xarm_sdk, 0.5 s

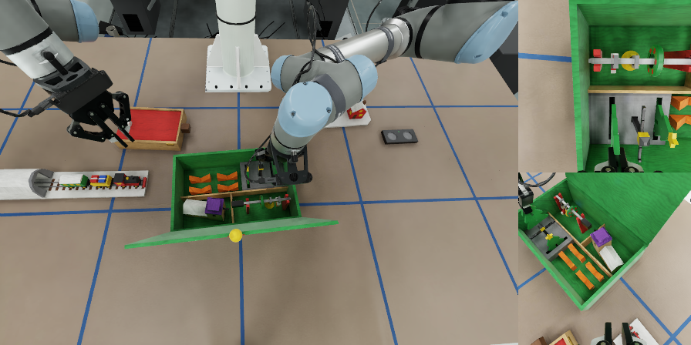R 504 -259 252, 22 26 -94, 76 -65 -1, 15. L 508 101 134, -21 -2 -98, 7 -100 0, 6. Camera 804 7 707, -41 7 -91, 6 100 5
right.set_servo_cartesian([503.9, -259.2, 252.3, -179.7, -19.9, 49.1])
right.set_gripper_position(146)
left.set_servo_cartesian([507.9, 100.5, 134.4, 179.9, 12.1, 4.0])
left.set_gripper_position(60)

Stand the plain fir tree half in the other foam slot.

right.set_servo_cartesian([504.1, -259.3, 252.4, -179.7, -19.9, 49.1])
right.set_gripper_position(151)
left.set_servo_cartesian([505.6, 101.1, 125.7, 180.0, 12.1, 4.1])
left.set_gripper_position(0)
